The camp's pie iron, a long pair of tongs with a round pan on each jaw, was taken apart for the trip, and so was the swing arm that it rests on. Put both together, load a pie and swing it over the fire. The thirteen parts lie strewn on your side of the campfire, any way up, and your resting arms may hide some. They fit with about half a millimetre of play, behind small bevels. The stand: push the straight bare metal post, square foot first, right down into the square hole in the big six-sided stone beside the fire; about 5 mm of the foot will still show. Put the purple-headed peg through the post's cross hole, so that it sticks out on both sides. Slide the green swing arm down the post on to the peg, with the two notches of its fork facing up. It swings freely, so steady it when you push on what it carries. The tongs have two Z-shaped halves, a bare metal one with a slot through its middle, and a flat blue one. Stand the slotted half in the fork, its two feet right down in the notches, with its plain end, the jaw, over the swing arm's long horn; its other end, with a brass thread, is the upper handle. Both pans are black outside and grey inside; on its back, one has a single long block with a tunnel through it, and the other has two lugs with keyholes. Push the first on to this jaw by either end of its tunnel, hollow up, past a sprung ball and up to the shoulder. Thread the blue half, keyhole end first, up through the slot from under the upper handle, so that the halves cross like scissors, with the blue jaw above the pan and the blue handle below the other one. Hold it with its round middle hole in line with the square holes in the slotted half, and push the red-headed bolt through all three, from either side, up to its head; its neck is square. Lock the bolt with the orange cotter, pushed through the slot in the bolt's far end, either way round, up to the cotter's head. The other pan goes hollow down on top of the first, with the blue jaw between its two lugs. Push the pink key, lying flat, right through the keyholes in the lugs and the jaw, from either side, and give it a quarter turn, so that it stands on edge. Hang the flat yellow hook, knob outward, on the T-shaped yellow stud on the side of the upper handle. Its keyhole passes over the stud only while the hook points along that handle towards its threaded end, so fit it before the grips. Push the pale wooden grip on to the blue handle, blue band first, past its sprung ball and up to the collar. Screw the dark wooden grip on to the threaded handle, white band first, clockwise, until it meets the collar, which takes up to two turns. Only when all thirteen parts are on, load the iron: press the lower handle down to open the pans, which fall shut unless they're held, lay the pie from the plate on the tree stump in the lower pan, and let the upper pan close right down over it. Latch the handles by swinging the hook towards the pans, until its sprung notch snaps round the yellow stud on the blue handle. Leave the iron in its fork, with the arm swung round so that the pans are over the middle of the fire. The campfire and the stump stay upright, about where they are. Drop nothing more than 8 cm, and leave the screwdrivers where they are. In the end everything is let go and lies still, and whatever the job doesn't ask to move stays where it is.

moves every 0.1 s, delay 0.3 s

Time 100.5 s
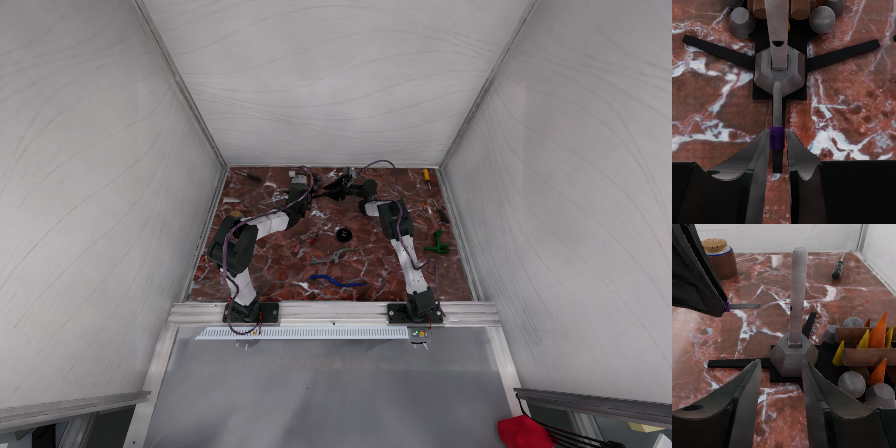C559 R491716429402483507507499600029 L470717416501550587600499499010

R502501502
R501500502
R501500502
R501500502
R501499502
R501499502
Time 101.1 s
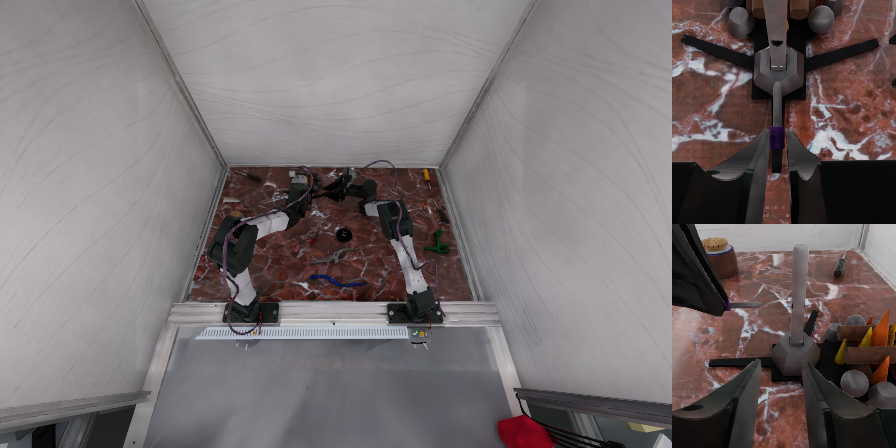C559 R491716428402483507507500600029 L470717416502550587600499499010

R501499501
R501499501
hold
hold
hold
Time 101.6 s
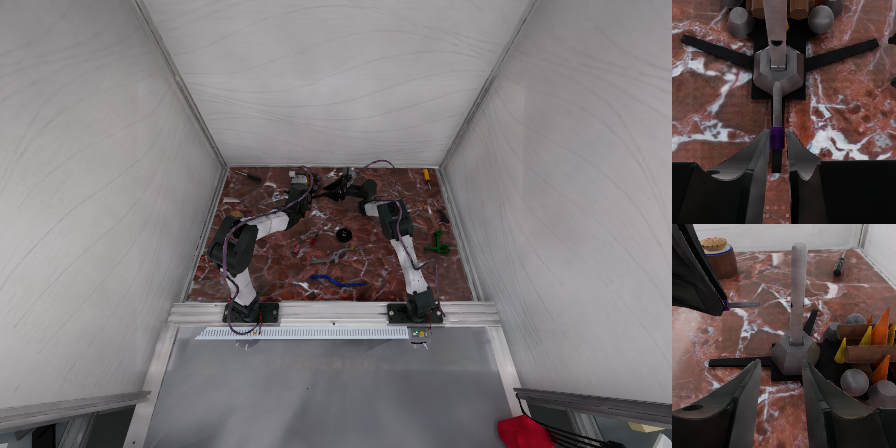C559 R491716429402483507508500600029 L470717416502550587600499499010

L500500503
L500500506500501500491
L499500509500502500491
L499497510
L499493513
L499490515502502499491
L500488518502502499491
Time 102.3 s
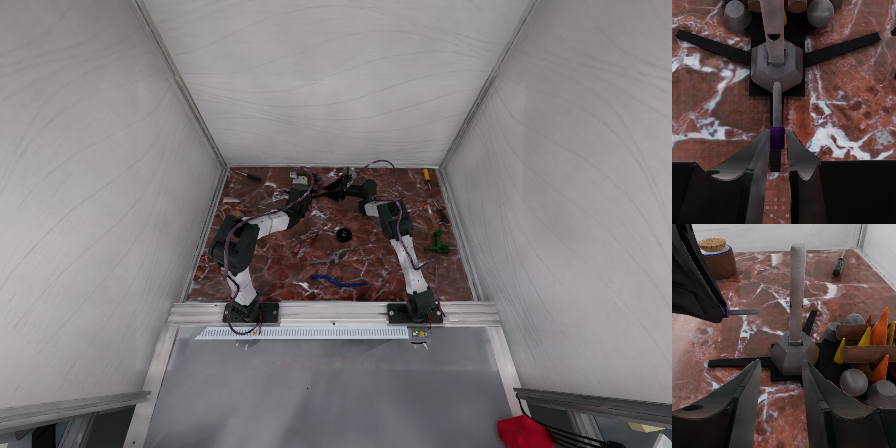C559 R491716429402483508508500600029 L470719416502552586600499498010

L500488516502502500491
L499488512502502501491
L500489508502502501491
L500489507502502501491
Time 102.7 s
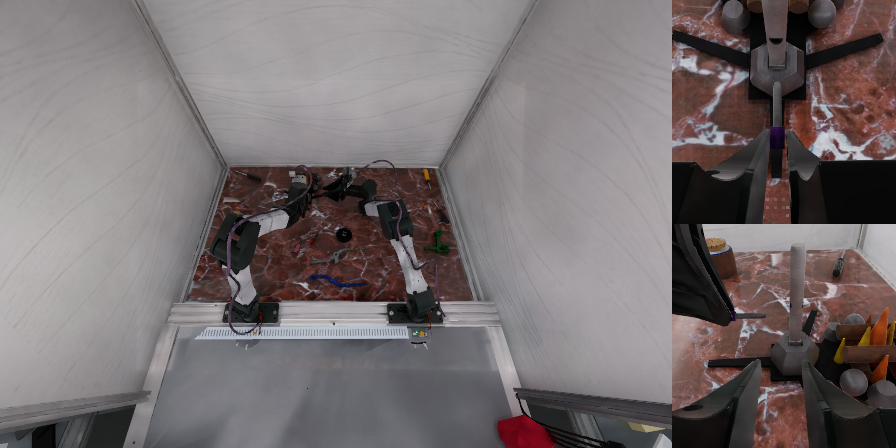C559 R491716429402483508508500600029 L470720418504552585600497497010

L499489507503501501491
L499489508503501501491
L499489507503501501491
L500491506
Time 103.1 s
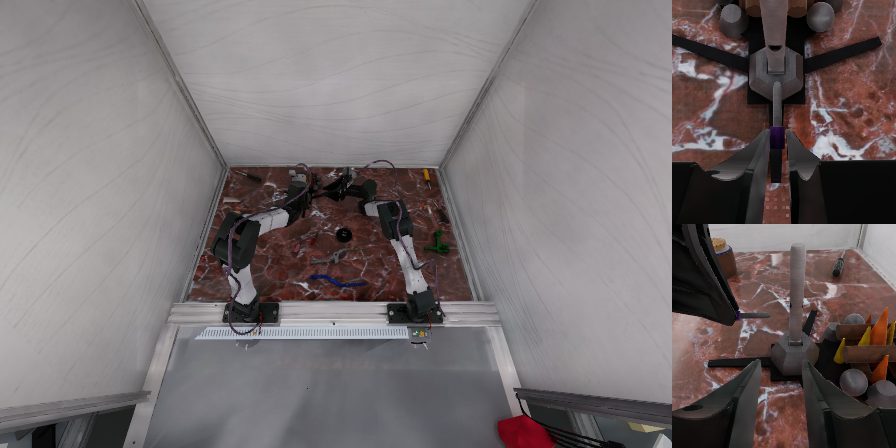C559 R491716429402483508508500600029 L470720418505553585600497496010

L500494503
L500498501
hold
hold
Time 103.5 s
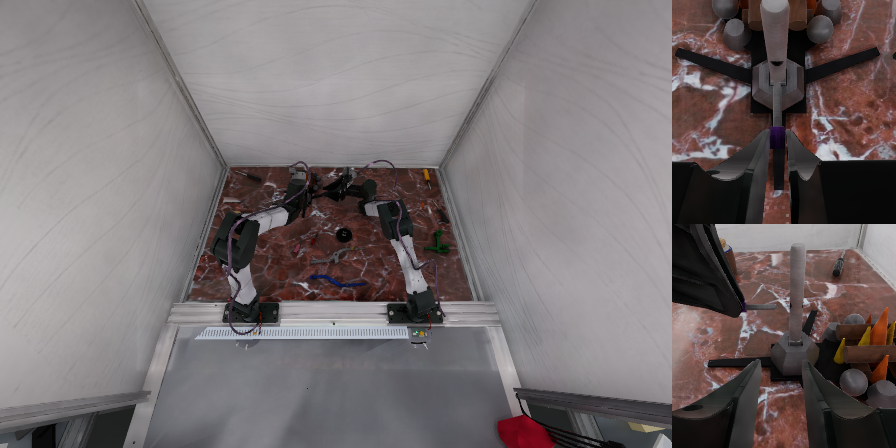C559 R491716429402483508508500600029 L470718420505551586600498496010

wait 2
L501498503
L501497506
L501497507501499500491
L500499508
L500505507
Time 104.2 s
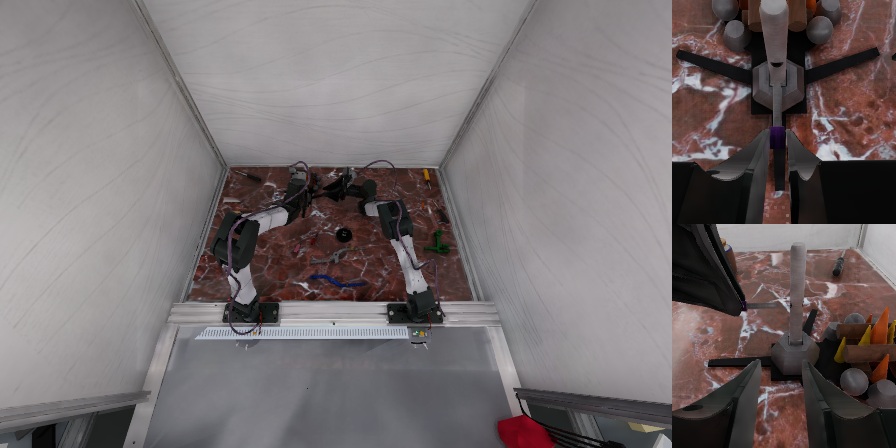C559 R491717429402483508508500600029 L470717421505551586600498495010

L499507506
L499507506
L499505507
L499504508
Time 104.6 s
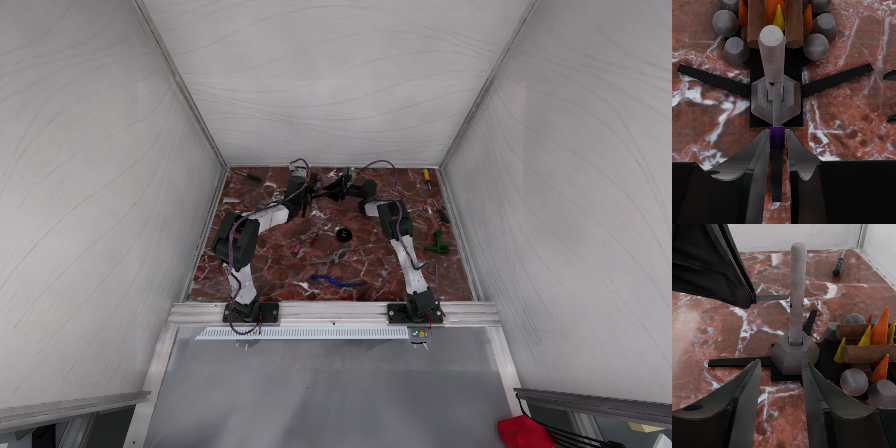C559 R491717429402483508508500600029 L470715423505549587600497495010

L500500500500500500491
L500500500500500500491
hold
hold
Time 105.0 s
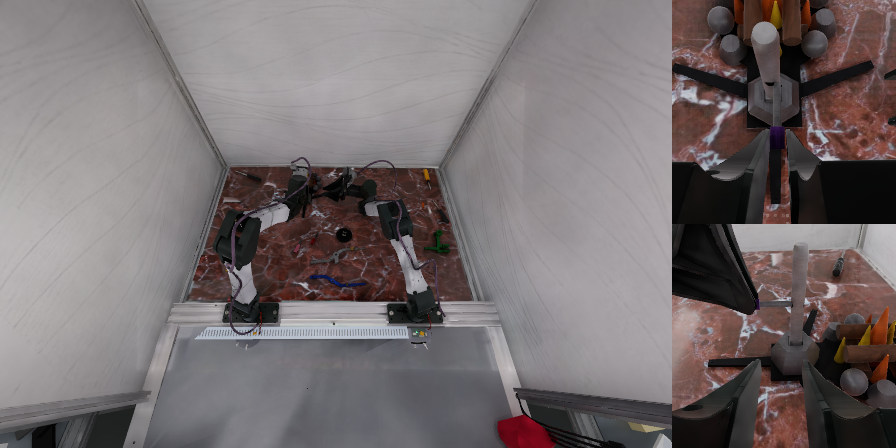C559 R491717429402483508508500600029 L471716424506551586600497494010

L497500494
L496501490
L496502487499499500491
L495502485
L495499485
L496496485
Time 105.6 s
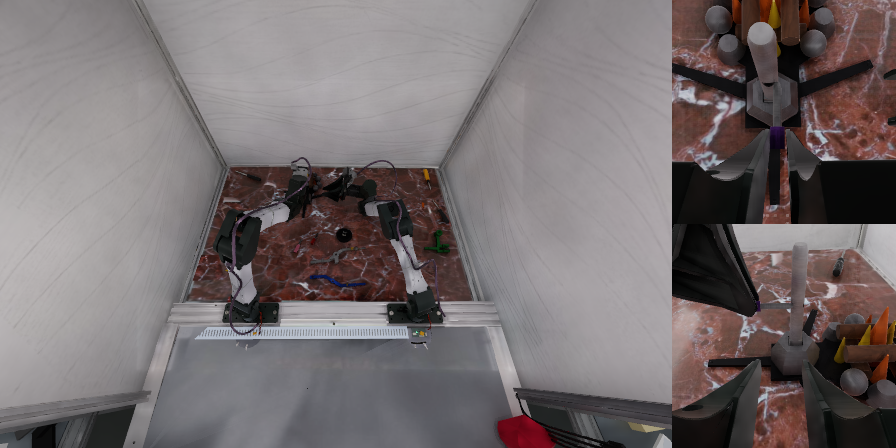C559 R491717429402483508508500600029 L471717424506552585600498494010

L496492486
L497490487
L498490489
L498491490
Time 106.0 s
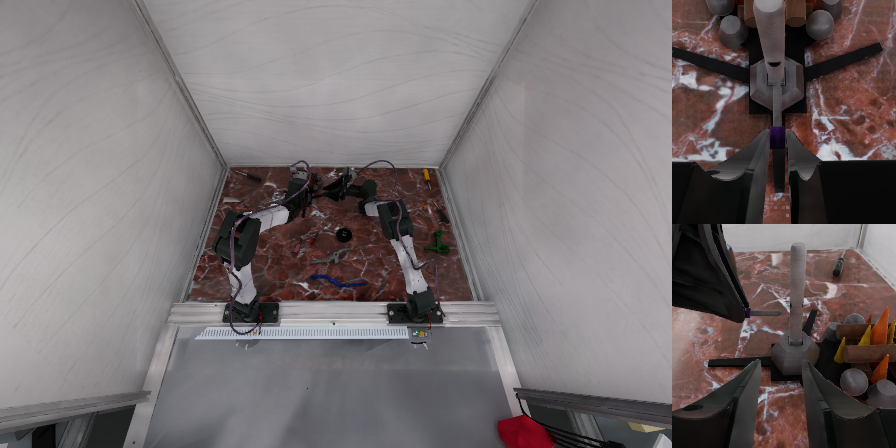C559 R491717429402483508508500600029 L470719421506554584600498494010

L499494492
L499496492
L499496492
L499497492
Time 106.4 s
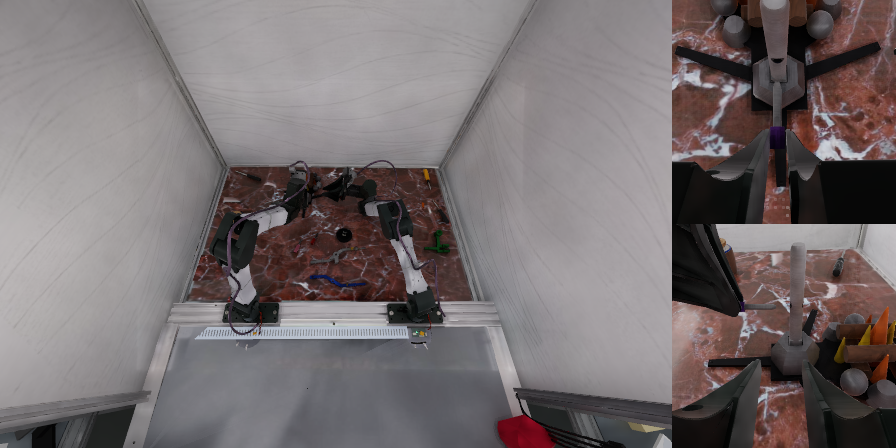C559 R491717429402483508508500600029 L470718420506553585600498494010

L500496494
L500496497
L500497499
hold
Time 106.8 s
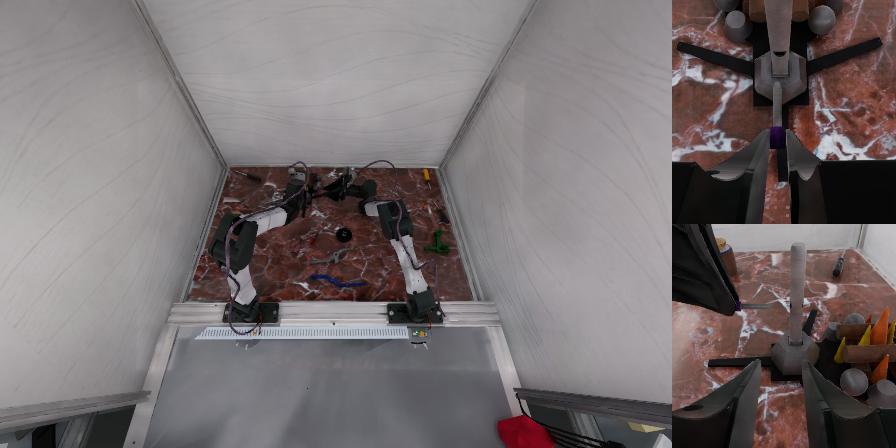C559 R491717429402483508508500600029 L469718418506553585600498494010

hold
hold
hold
hold
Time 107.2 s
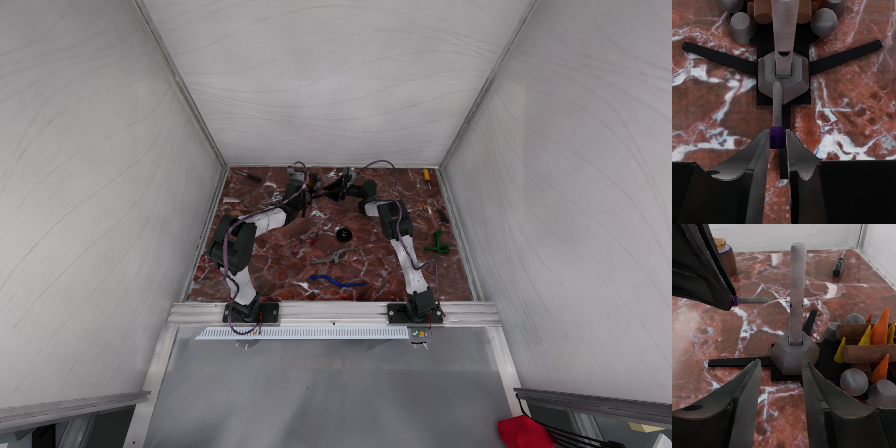C559 R491717429402483508508500600029 L468717418505552585600498495010

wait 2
L501501503
L502501506
L503501508
L504502511
L504501511
L504501510
L504504509
L503506508
L503506508
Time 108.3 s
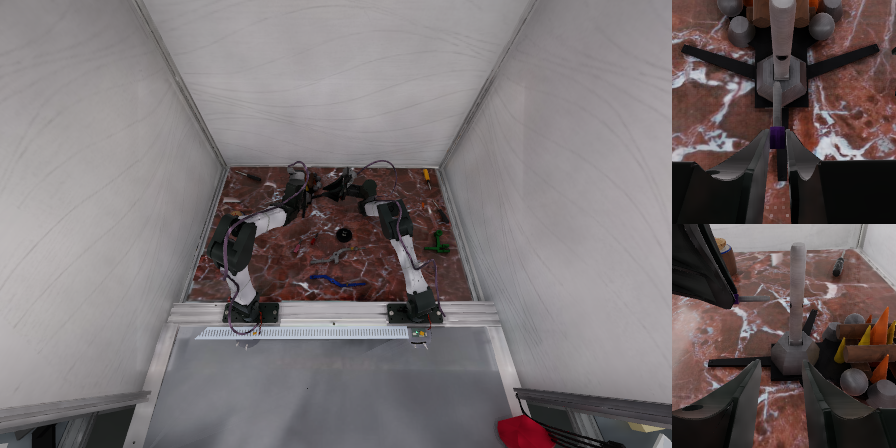C559 R491717429402483508508500600029 L469716419505551586600497496010

L503506508
L502506506
L501505503
L500502501
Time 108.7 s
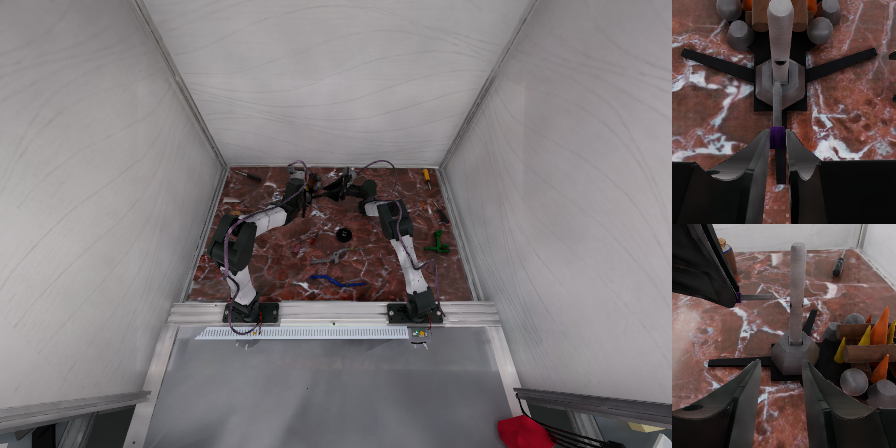C559 R491717429402483508508500600029 L469715420505551586600497496010

hold
hold
hold
L500502498
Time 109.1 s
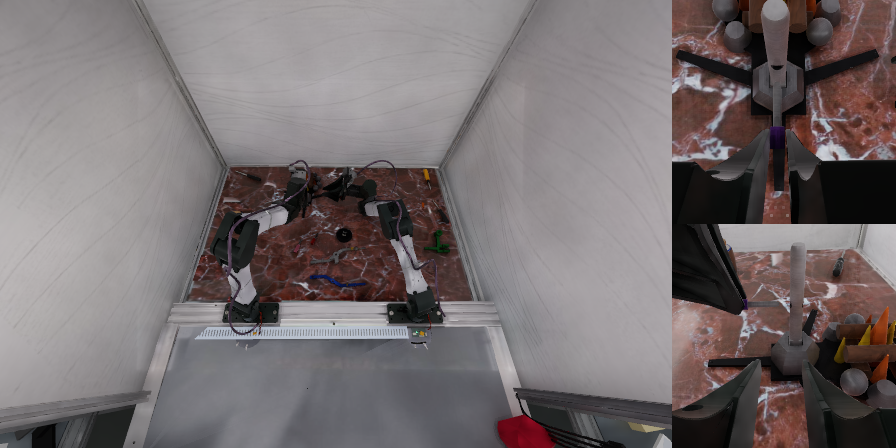C559 R491717429402483508508500600029 L470717421505552586600497496010

L500501498
L498502501500500501491
L496502504
L495503506
L496503507500500502491
L496501509
L495500510
L494499509
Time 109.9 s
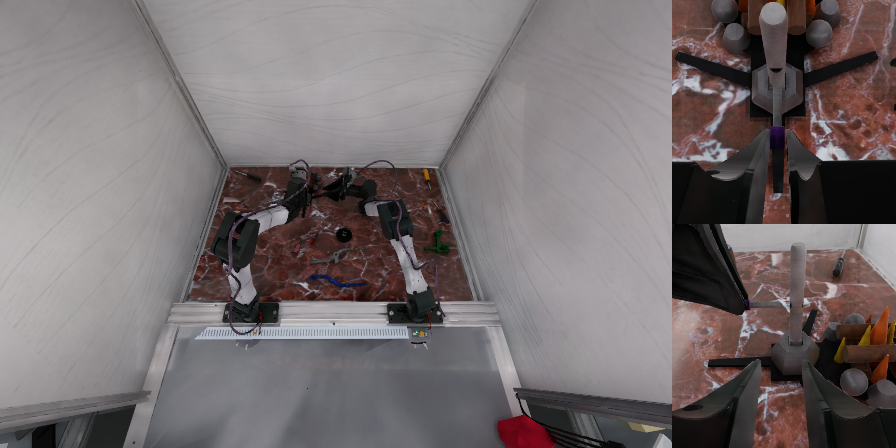C559 R491717429402483508508500600029 L470717421505552585600497496010

L495503507499501502491
L496507506497502502491
L496507504497502502491
L496507505497502502491
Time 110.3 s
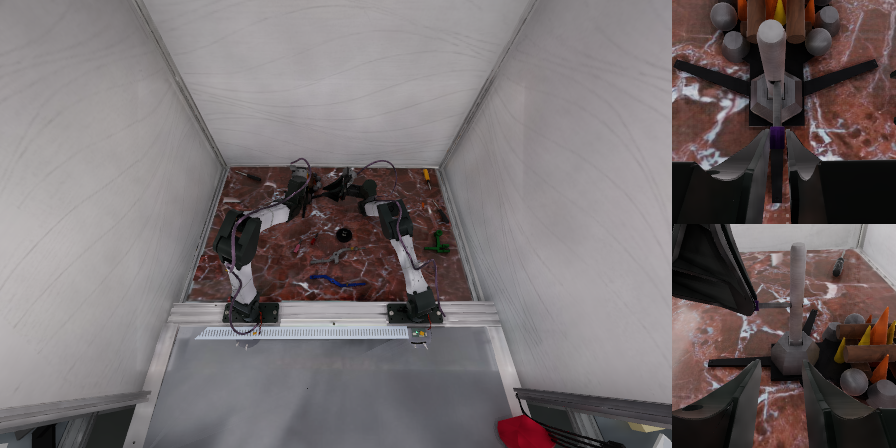C559 R491717429402483508508500600029 L470717424505551586600497496010

L496507505497502502491
L496507505497502502491
L496507505497502502491
L496507504497502502491
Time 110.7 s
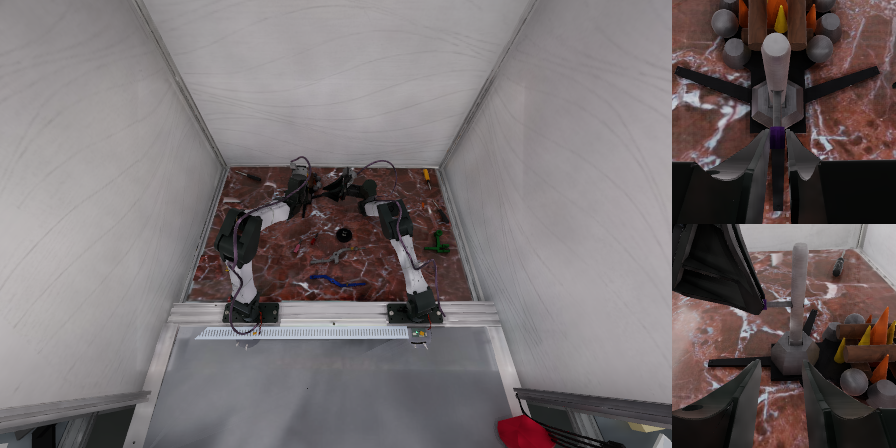C559 R491717429402483508508500600029 L470717426505551586600498496010

L496507505497502502491
L496507505497502502491
L498505504498502501491
L500503502499501500491
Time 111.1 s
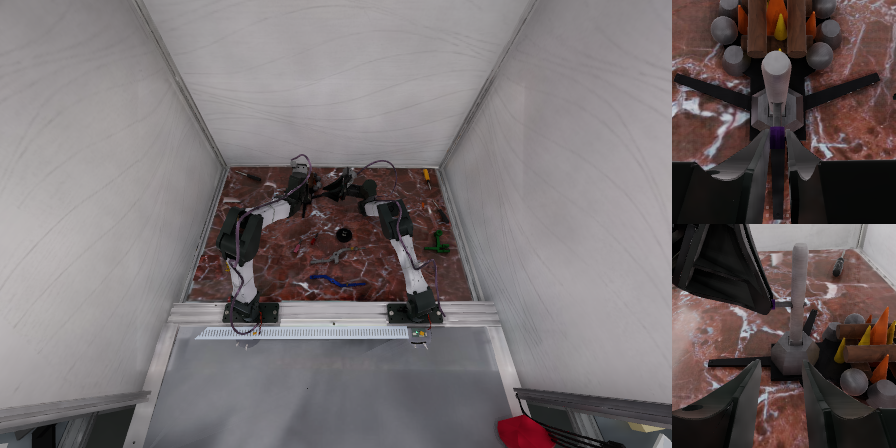C559 R491717429402483508508500600029 L470717428505551586600498496010

L501501502501501500491
L501501501
L501501501
L501501501
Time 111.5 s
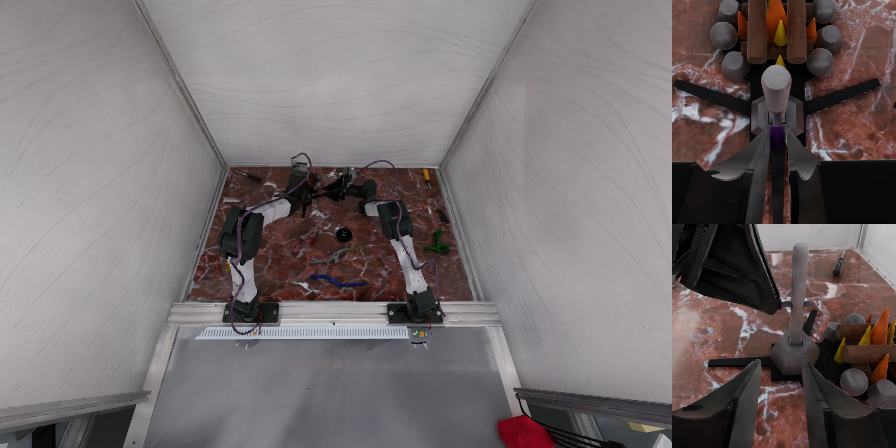C559 R491717429402483508508500600029 L471717429505551586600498496010

hold
L501501501
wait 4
L499503498499500501516
L498505495497499502516
L498505495497499502515
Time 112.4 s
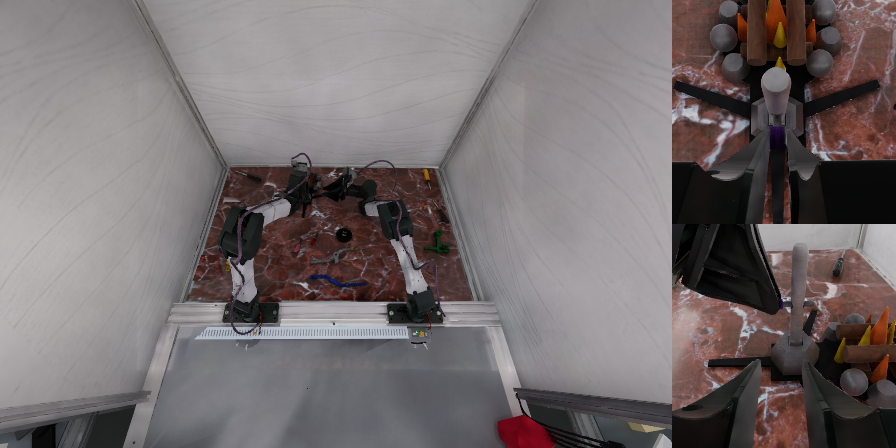C559 R491717429402483508508500600029 L471717430505551586600498496010

L498505495497499502500
L498502498499499501500
L499500500500499500500
hold
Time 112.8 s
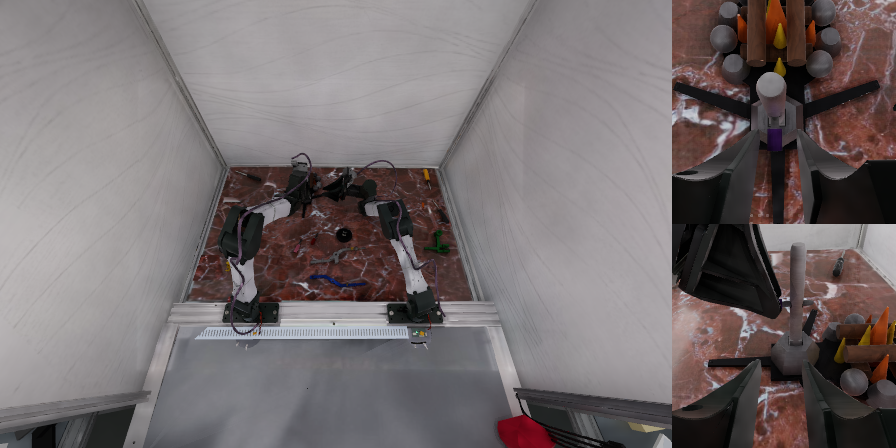C559 R491717429402483508508500600029 L471717430505551586600498495025

hold
hold
L499501498
L499502498
L499502498
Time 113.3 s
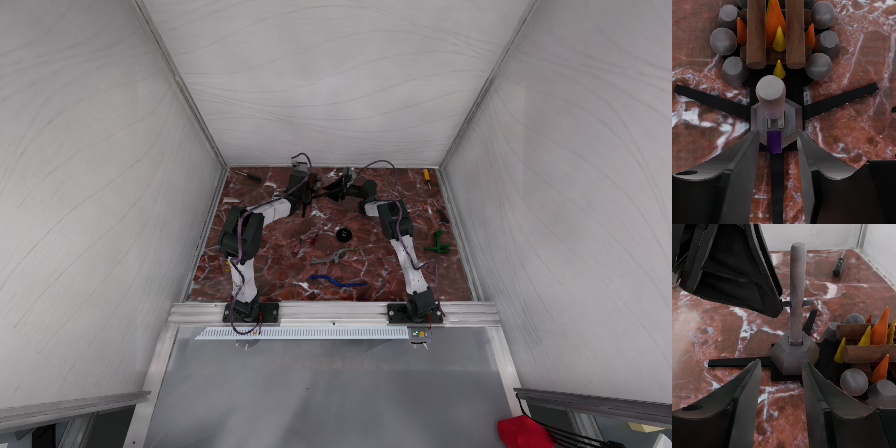C559 R491717429402483508508500600029 L471716430505550586600498495025

L498502499
L498501499
L498502499
L499502498
L499501499
L498501499
L498501499
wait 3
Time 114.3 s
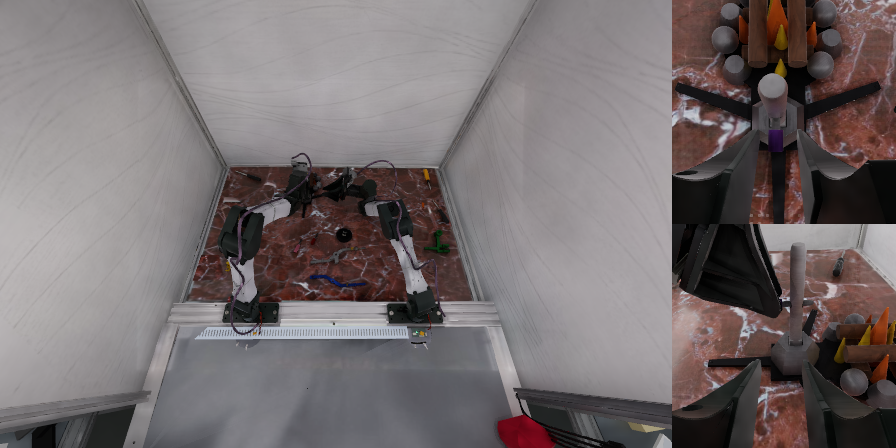C559 R491717429402483508508500600029 L470717430504551586600498496025

L499500491
L498501481500499499500
L497502475
L498494474
L501479480505500497500
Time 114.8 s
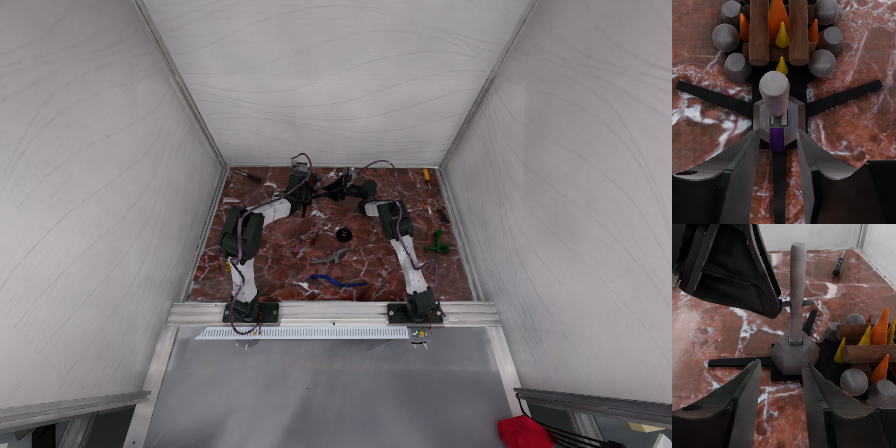C559 R491717429402483508508500600029 L470718429504552585600499496025

L502472485507500496500
L501474490507499496500
L501479491507499497500
L500483491506499497500
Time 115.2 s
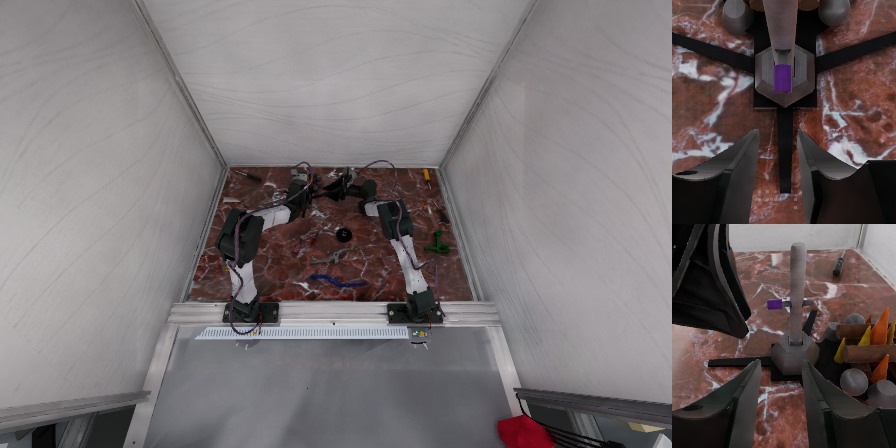C559 R491717429402483508508500600029 L469723420503557582600501496025

L500484490505500497500
L500481491505500497500
L502478498506500497500
L504478503506501497500
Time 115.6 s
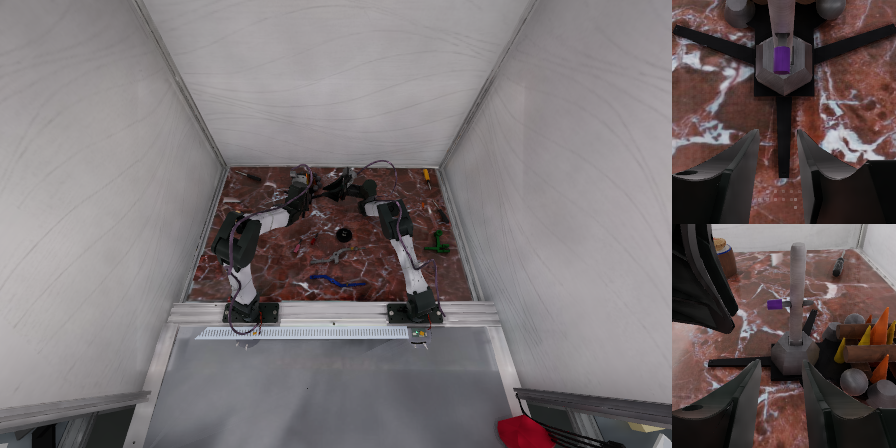C559 R491717429402483508508500600029 L469723417502556583600500497025

L505480505506501497500
L504481505506501497500
L504481505506501497500
L504481505506501497500
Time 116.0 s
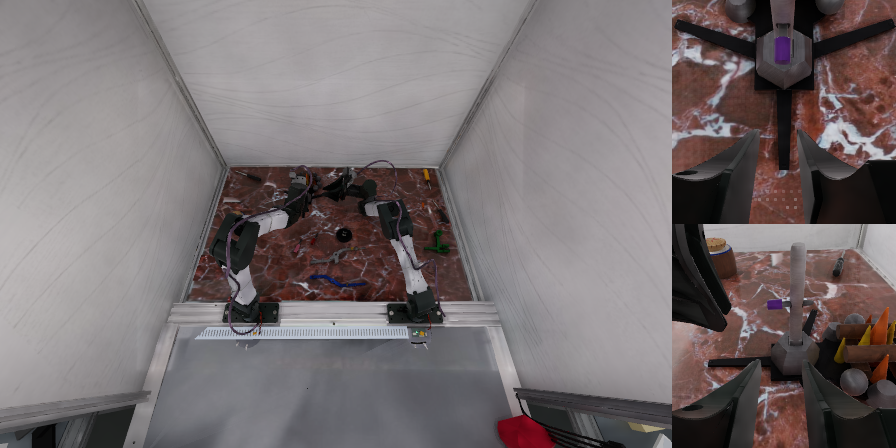C559 R491717429402483508508500600029 L469721416503555583600500497025

L504481505505501497500
L504481505505501497500
L504482504505501497500
L504483504505501498500
L503485503504501498500
L503491502
L502498501
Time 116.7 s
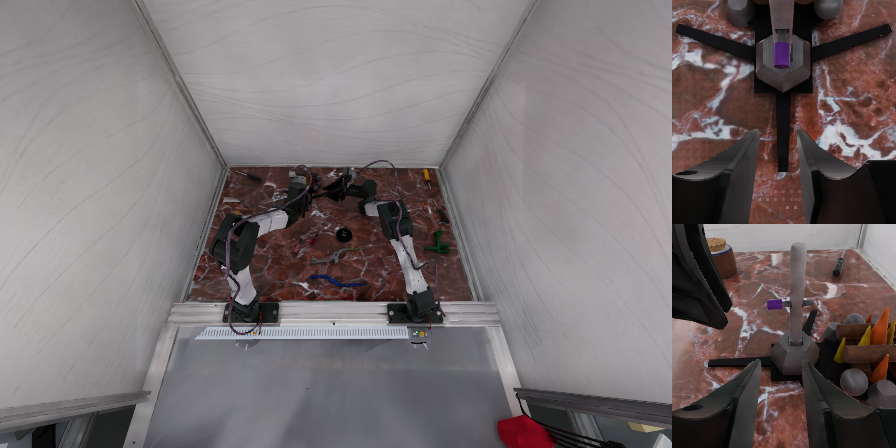C559 R491717429402483508508500600029 L469720416503554584600499497025

L501502500
L501502500
L501502500
L501502500
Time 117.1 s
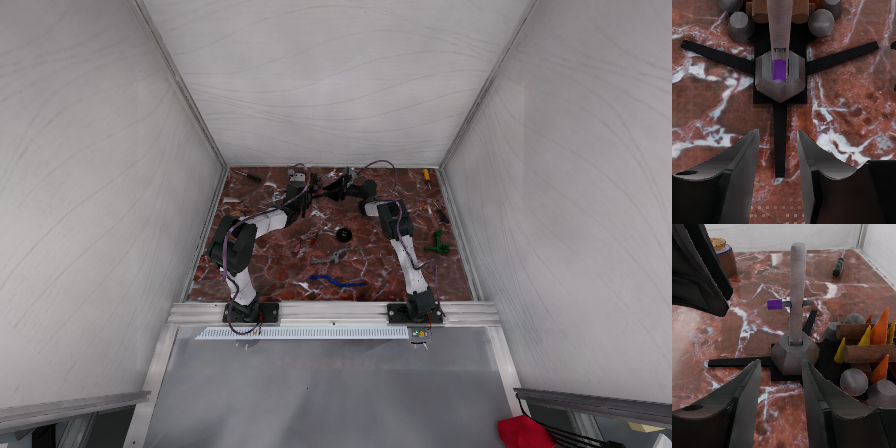C559 R491717429402483508508500600029 L469716417504551586600497497025

L500503500
L500504499
L500504499
L499504499
L499504499
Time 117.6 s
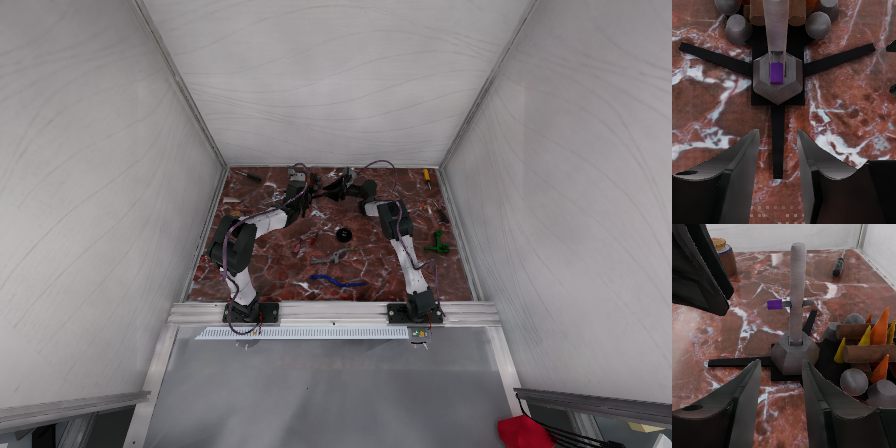C559 R491717429402483508508500600029 L470716417505550586600497496025

L500504499
L499504499
L499504499
L499504499
L500504499
L500504499
R515501499497506498531 L490503488496500501500
R530502499494511497531 L480503476492500502500
R531500499495512497522 L479503474492500502500
R536490503498514497500 L472494467492500502500
R537488501500515496500 L467488466492499502500
R536494494498515495500 L465488463492499502500
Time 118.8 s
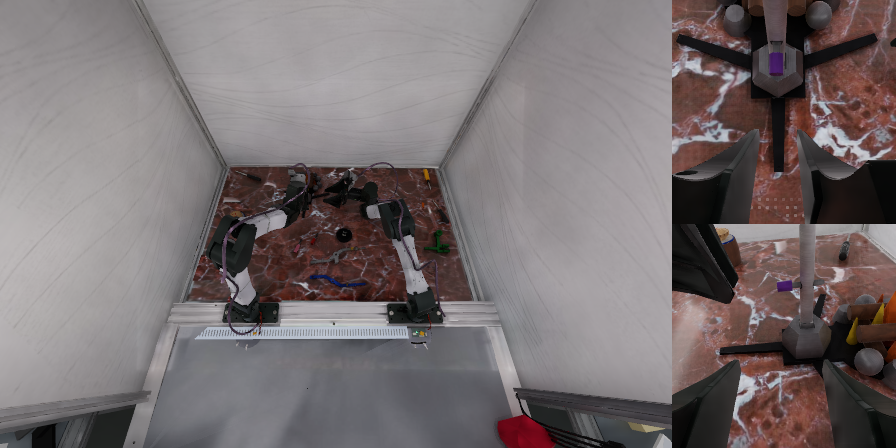C559 R494720425402487511510507599059 L469717415505554584600498495025

R538496492497515494500 L465489461491499502500
R540497492497516494500 L466493459490499502500
R544500490496516493500 L466496457488500503500
R533501495498513495500 L472502465489500502500
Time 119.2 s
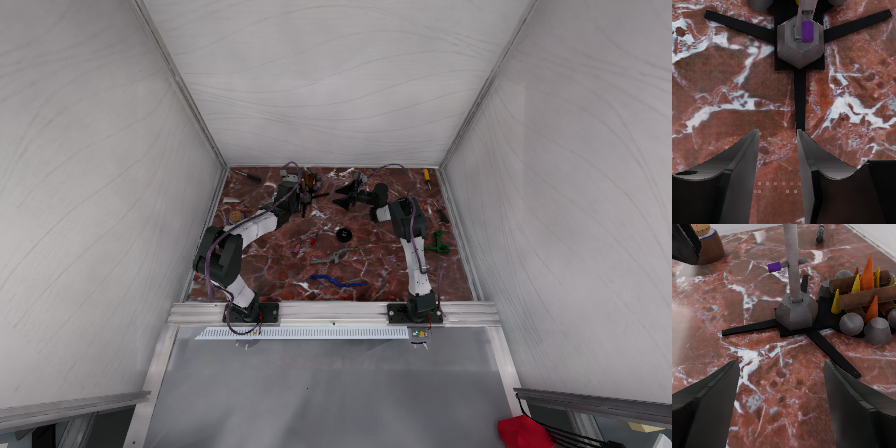C559 R506718423403491524523510597060 L462711408505557582600498496025

R533501495498512495500 L473498466490500502500
R535503493497513494500 L474494467491500501500
R541507486494514493500 L471487465492499501500
R535502491496512494500 L476486472494499501500
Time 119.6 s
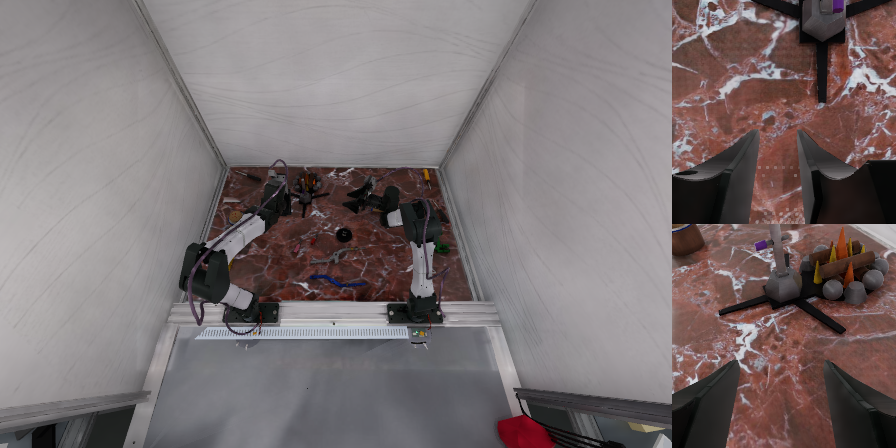C559 R517717419407498537537512592060 L454705399504562579600498497025

R535500493497512494500 L476487470494499501500
R535504490496512494500 L476489469492500501500
R541509484493514493500 L471488465491500501500
R534507489495511494500 L476487471494500501500
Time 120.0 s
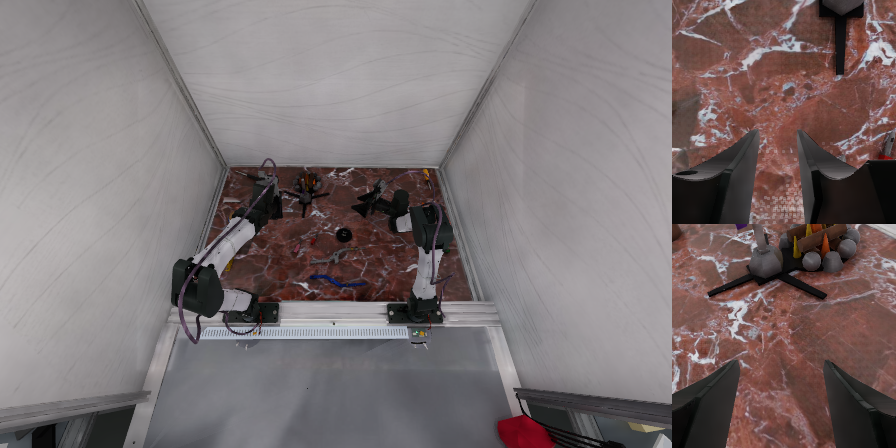C559 R528717415413504548548514586060 L447701392503566575600498498025

R535505490495511494500 L477486470494500501500
R535507488494511493500 L477488467493501501500
R541511481492513493500 L473487463491500500500
R534509486494511494500 L478489470493500500500
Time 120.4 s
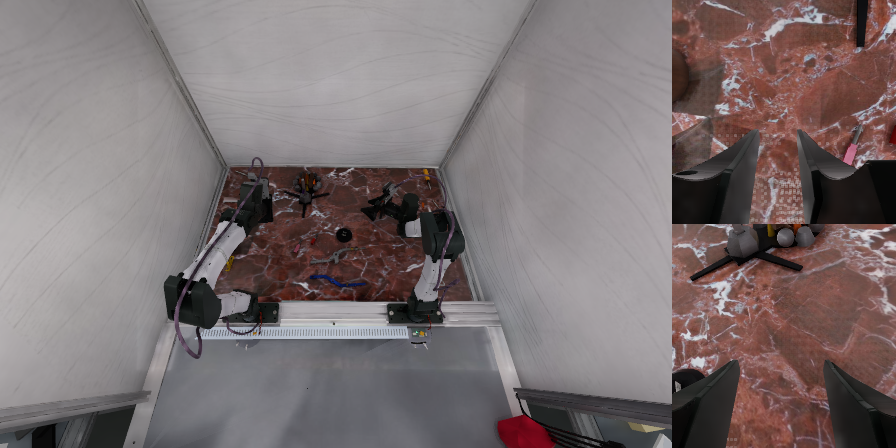C559 R539716410420511558559516579060 L440697384501570571600499499025

R534508487494511494500 L481489470493501500500
R534510486493511494500 L482491469492502500500
R541512481491513493500 L478490465491501500500
R533509485493510494500 L482491471494500500500
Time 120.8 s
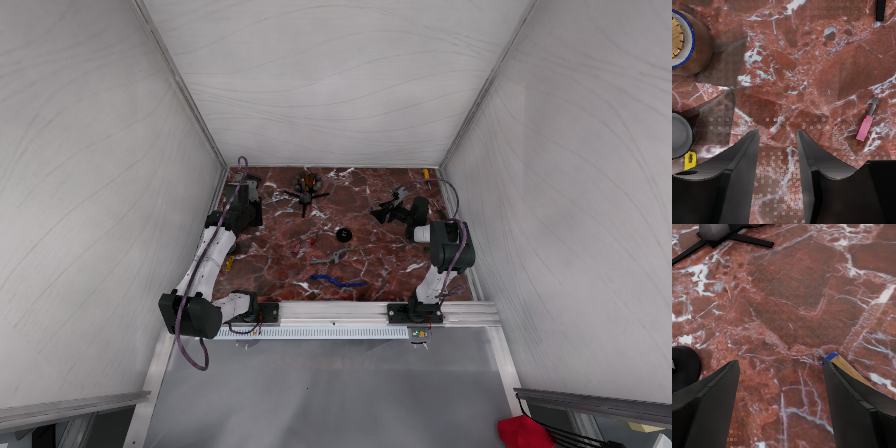C559 R550716406428518567570516570060 L433693376500574568600499500025

R533510485493510494500 L487492473494501500500
R533513483491510494500 L490495475494502500500
R540515478489512494500 L488495475493502500500
R532512483492509495500 L490496481495501500500
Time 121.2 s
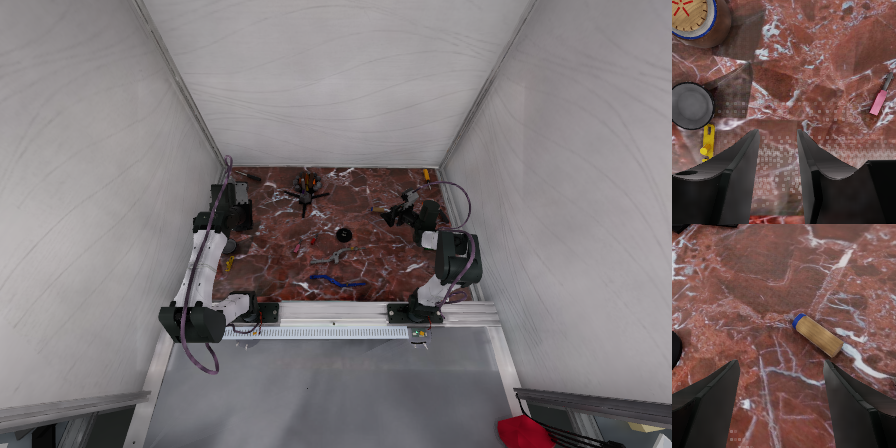C559 R561716402439525575579514560060 L427689369499577564600500501025

R531511483492509495500 L492496483496501499500
R531514481490509495500 L494497486497501499500
R539515477489512495500 L493497487497500499500
R531512482491509496500 L495497490
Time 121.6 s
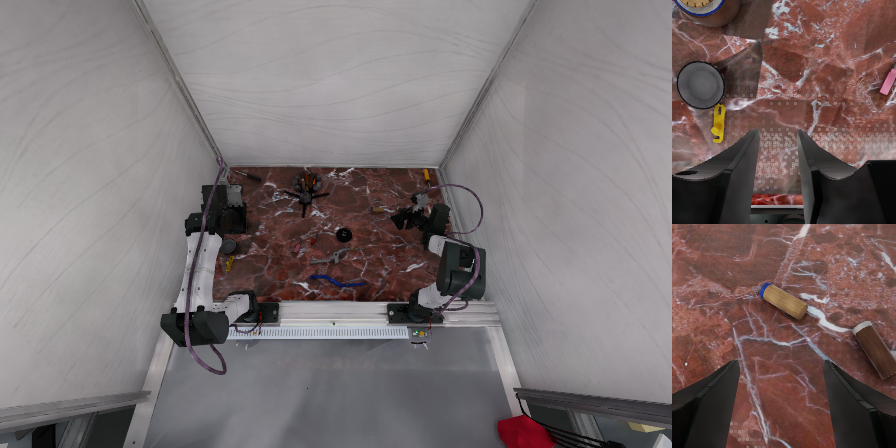C559 R572716398450532580586513549060 L423687364499580560600501501025

R530508485493509495500 L498498492
R531505487493509495500 L499498494
R539500487493511494500 L500498495
R535497491495510494500 L499498496
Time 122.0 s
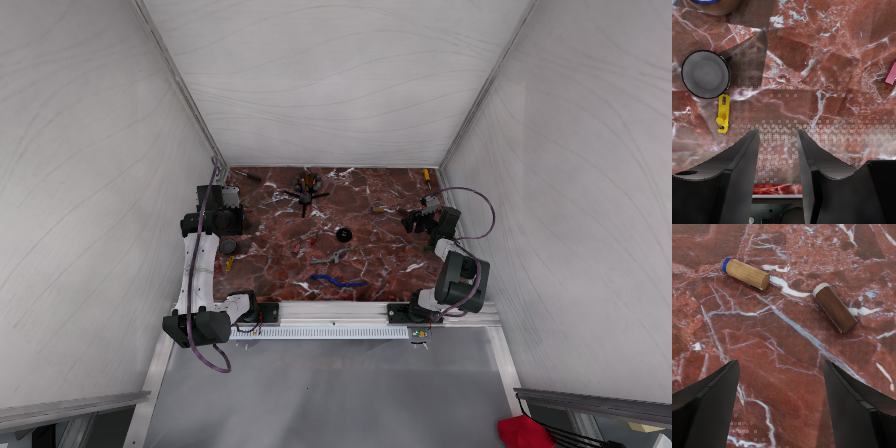C559 R583716393461539584592511537060 L421687362499582558600501501025

R535496491495509494500 L499498496
R536498489494509494500 L499498497
R542500484493512494500 L500499498
R534499488495509495500
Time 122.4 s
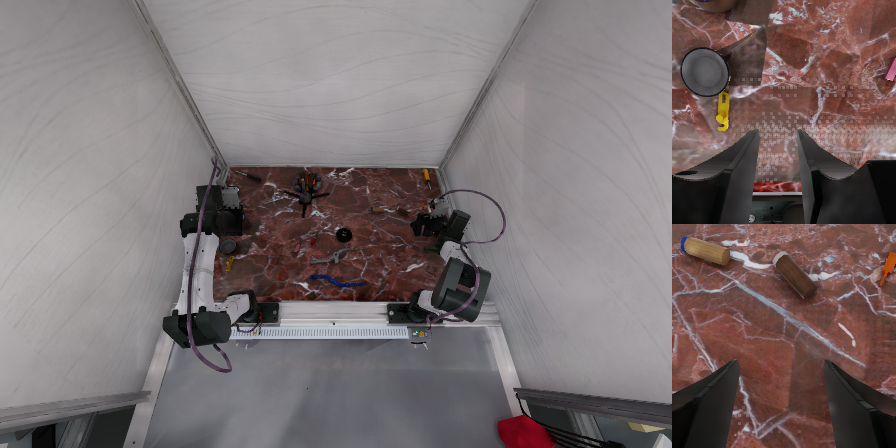C559 R593716389473545585596508526060 L421687361499582557600500500025

R533500489494509495500
R534501489494509495500
R539500488493510494500
R532500491495508495500
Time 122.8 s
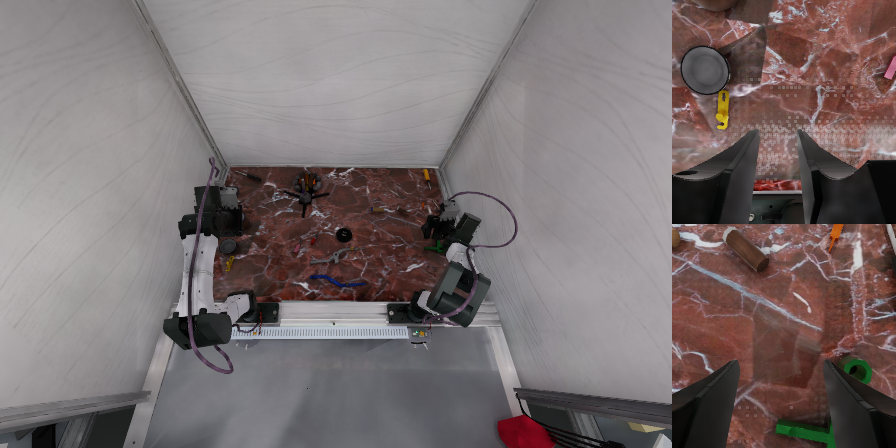C559 R604717384486551585599504514060 L421686361500582557600500501025

R526503496496506496500
R523505499497504496500
R524507501497504497500
R523508502498504497500
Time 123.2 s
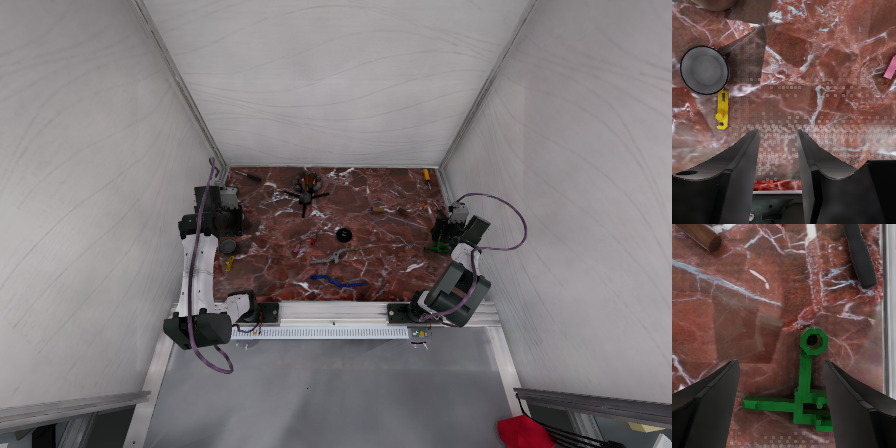C559 R614717380497556583600500503060 L421686361500582557600500501025

R518506504498503498500
R512505508
R508504511501500499500
R506506513
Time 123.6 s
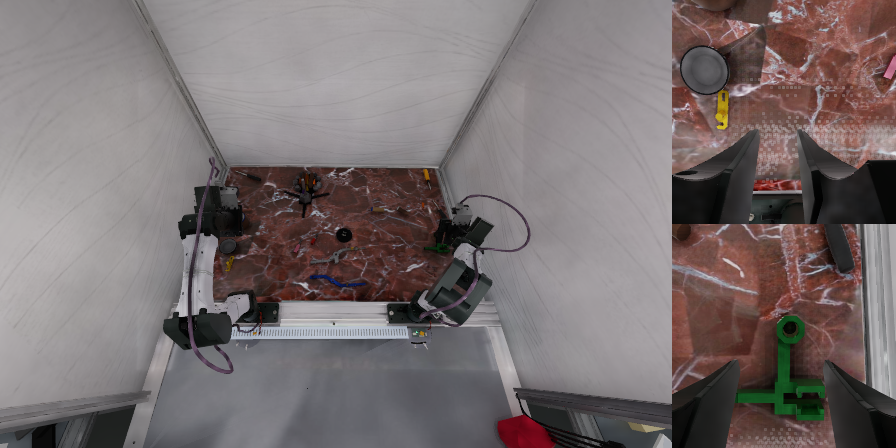C559 R619719378503559581600498498060 L421686361500582557600500501025

R504506513502499501500
R503507513
R502507512
R501506511
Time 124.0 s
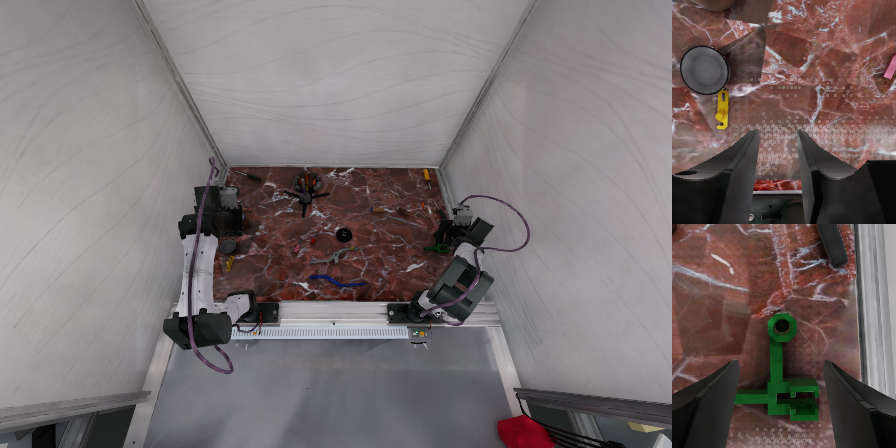C559 R620721378504560580600497497060 L421686361500582557600500501025

R500505509
R499504508
R498505507
R498505507
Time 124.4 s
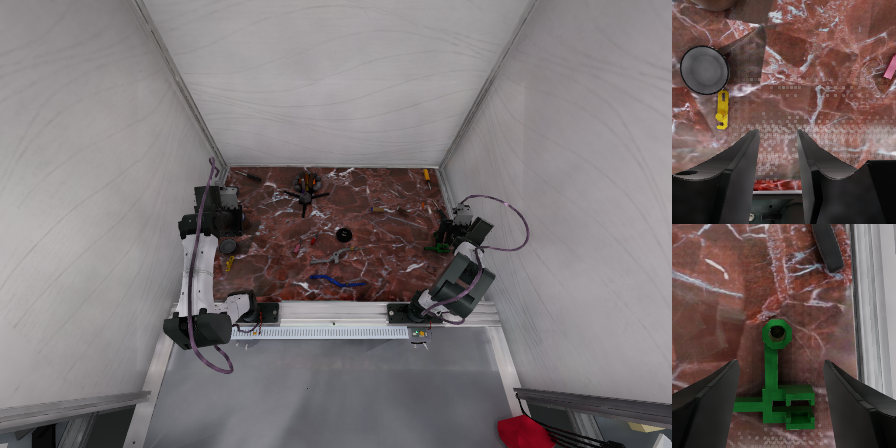C559 R621722379505559581600497496060 L421686361500582557600500501025

R498504506
R499502505
R500498503
R500497503
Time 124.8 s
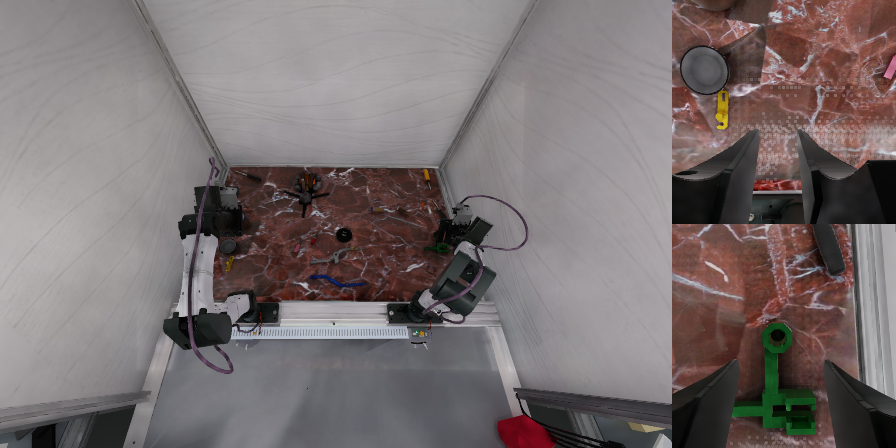C559 R621723380504559580600498496060 L421686361500582557600500501025

R500497502
R500498501
R499498501
R499498501
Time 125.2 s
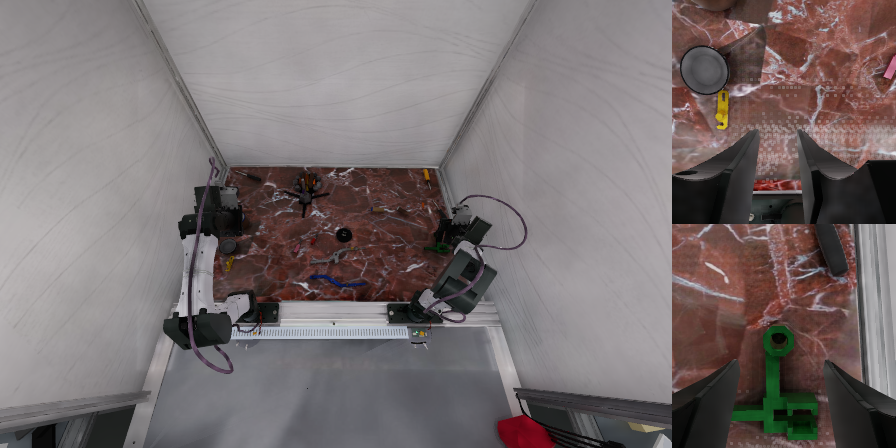C559 R621723381504559581600498496060 L421686361500582557600500501025

R500498501
R500498501
R500498501
hold
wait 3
